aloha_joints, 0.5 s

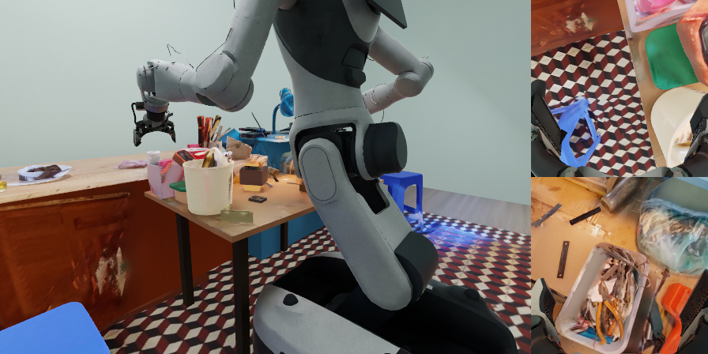R joints -130 -66 130 -104 -62 -48 13, 255 -446 237, 76 31 -57, 38 -93 0, 121. L joints 81 -65 -95 -98 60 -17 -67, 454 345 242, 52 -16 -84, -28 -96 0, 121. Camera -515 811 352, 66 -71 -23, -74 -68 0
[1.417, -1.138, -1.655, -1.715, 1.049, -0.304, -1.164, 1.00, -2.267, -1.150, 2.276, -1.820, -1.078, -0.843, 0.235, 1.00]

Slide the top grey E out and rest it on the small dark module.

[1.417, -1.138, -1.655, -1.715, 1.049, -0.304, -1.164, 1.00, -2.344, -1.065, 2.214, -2.060, -0.900, -0.596, 0.620, 1.00]
